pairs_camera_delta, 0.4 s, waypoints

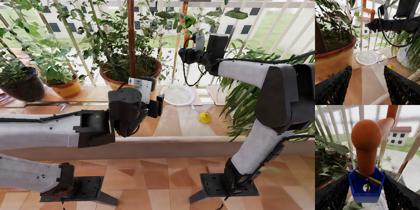R 146 -285 615, -49 -54 68, 87 -35 35, 64. L -12 -39 442, 41 -52 75, 91 24 -34, 68. Camera 568, 1 -70 -72

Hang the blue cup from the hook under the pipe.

R: position x=+0 y=+2 z=+4 rotation rx=+0.0 ry=-0.1 rz=+0.1 grip=-41 | L: position x=+0 y=-1 z=-1 rotation rx=-0.3 ry=-0.3 rz=+0.4 grip=+1
